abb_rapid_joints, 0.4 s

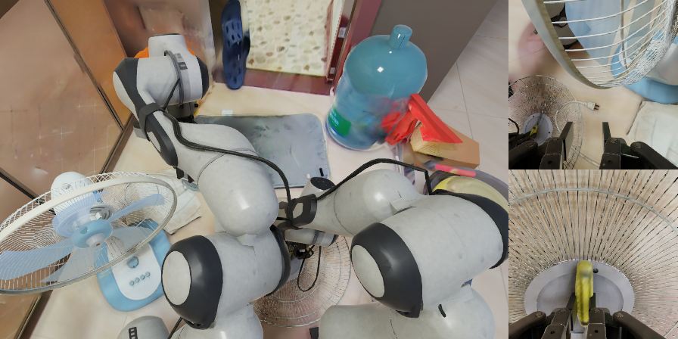R joints -22 5 32 -162 26 150 42, 288 -136 26, -26 21 -94, -81 -57 10, 16. L joints 106 -42 -92 -92 -29 67 -123, 462 149 352, -49 8 -87, 57 79 -25, 35. Camera 19 33 1080, 51 -8 -86, -16 -99 0
T_ROB_R: MoveAbsJ [-21.6,4.9,32.0,-161.6,26.2,149.7,42.2], vmax, fine, tool0;
T_ROB_R: g_MoveTo 16.4;
T_ROB_L: MoveAbsJ [105.6,-41.7,-92.3,-92.4,-29.5,66.9,-122.8], vmax, fine, tool0;
T_ROB_L: g_MoveTo 35.1;

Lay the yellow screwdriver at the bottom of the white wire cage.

T_ROB_R: MoveAbsJ [-21.6,4.9,32.1,-161.6,26.7,149.8,42.4], vmax, fine, tool0;
T_ROB_R: g_MoveTo 40.3;
T_ROB_L: g_MoveTo 34.6;
